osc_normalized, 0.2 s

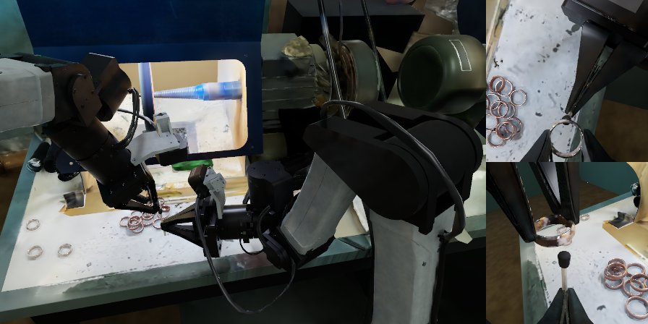R 284 29 84, 18 97 -18, 95 -22 -23, 2. L 293 56 138, 4 -43 -90, -94 -32 12, 22. Camera -78 -2 564, 72 -17 -68, -16 -98 7

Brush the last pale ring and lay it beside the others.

[0.018, 0.025, 0.017, 0.008, -0.018, -0.004, 1.00, 0.006, -0.002, 0.013, -0.003, -0.014, 0.010, 1.00]
